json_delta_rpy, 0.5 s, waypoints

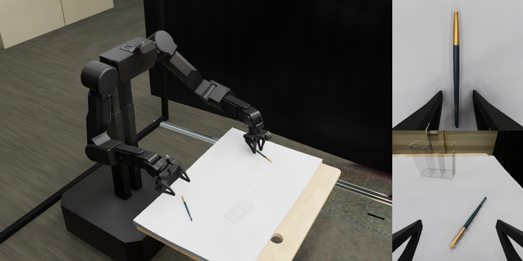R 560 -240 69, 93 -2 -36, -2 -100 0, 99. L 676 235 13, 29 -11 -95, -35 -94 0, 39. Base. Camera 1350 -1280 1243, -47 68 -56, 83 56 0

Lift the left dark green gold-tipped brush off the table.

{"left": {"position": {"x": 1.8, "y": -0.6, "z": 0.1}, "rotation": {"roll": 0.1, "pitch": -0.2, "yaw": -0.4}, "grip": 0.38}, "base": {"forward": -0.1, "left": 0.0, "turn_left": 0.0}}
